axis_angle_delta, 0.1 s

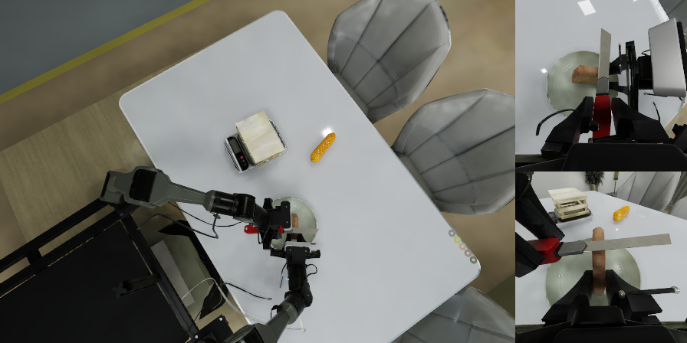R 424 -132 48, 45 72 -53, 84 -54 -1, 16. L 382 -86 112, 29 -41 -87, -56 -81 19, 27. Camera 295 -110 1165, 12 20 -97, 86 -51 0

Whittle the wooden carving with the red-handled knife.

right position: 0.0 0.0 0.0; rotation: -0.55 -0.44 -0.71 0.1; gripper: 0.0
left position: 0.3 1.5 -0.9; rotation: 0.47 0.78 0.42 2.1; gripper: 0.0
